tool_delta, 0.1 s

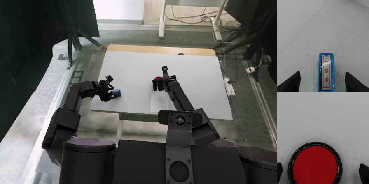R 143 868 709, -23 62 75, 96 1 29, 99. L -138 839 604, 68 64 35, 46 0 -89, 58. Camera 886, 0 81 58, 100 0 0

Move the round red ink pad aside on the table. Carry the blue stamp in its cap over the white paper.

R502494509501500498461 L503504515500501500460
